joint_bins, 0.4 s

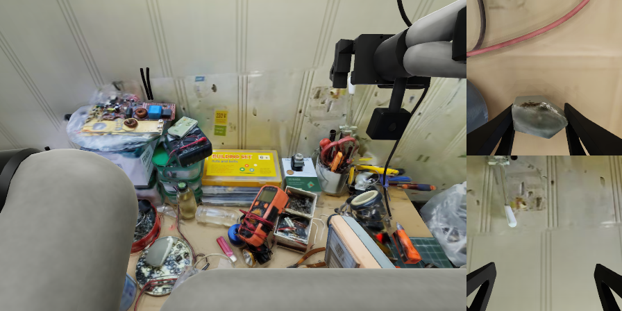R joints 43 107 108 -140 -6 -33 -70, 448 -156 490, 79 -1 -62, 2 100 1, 89. L joints -13 98 -83 -111 -19 4 -3, 109 362 27, 7 -14 -99, -100 4 -7, 44. Torso joints 560. Base. Camera 64 62 681, 70 1 -72, 0 -100 -1

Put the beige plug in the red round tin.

128 128 128 128 128 128 128 252 127 130 127 126 128 129 128 0 128 128 128 128
